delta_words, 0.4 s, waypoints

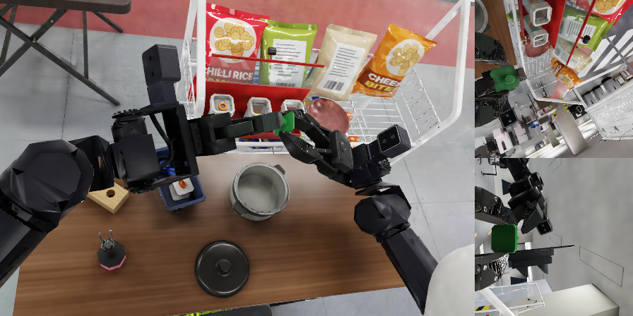R 210 475 331, -91 -40 10, 8 7 99, 40. L 179 458 325, 82 28 50, 47 -82 -31, 35. Camera 747, 23 86 46, 97 -25 0

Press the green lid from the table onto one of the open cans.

R right 0 tipaway 0 close 20 L right 11 up 1 away 9 tipaway 0 open 1
